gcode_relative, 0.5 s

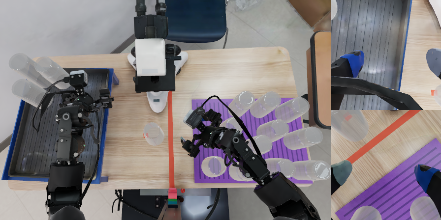R 290 -68 136, 36 47 -81, 79 -61 0, 86. L 403 263 197, 62 7 -78, 11 -99 0, 78. Camera 141 -13 868, 29 4 -96, 0 -100 -5

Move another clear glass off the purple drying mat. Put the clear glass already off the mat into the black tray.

T1 G91 G1 X12.2 Y-101.0 Z19.6 A-1.1 B1.0 C-10.7 S87.0
T2 G91 G1 X-66.9 Y-116.8 Z-27.3 A0.7 B-3.0 C-21.7 S79.2
